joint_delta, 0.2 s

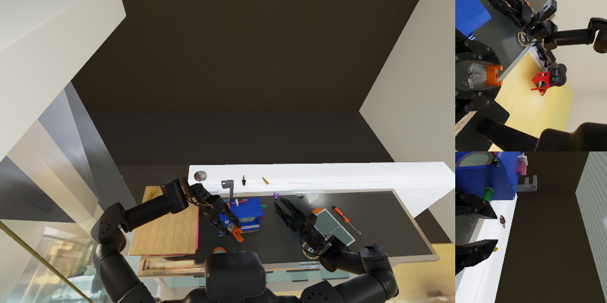R joints -81 -72 135 -95 -72 -56 -1, 515 -282 144, 84 54 -4, 54 -84 2, 39. L joints -89 44 -86 -106 46 6 -69, 328 -38 237, -45 -64 -62, -73 67 -16, 38. Camera -85 24 1179, 68 -4 -73, -3 -100 2

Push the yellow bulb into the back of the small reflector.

R549577424587419550516501 L500500500500500500500463
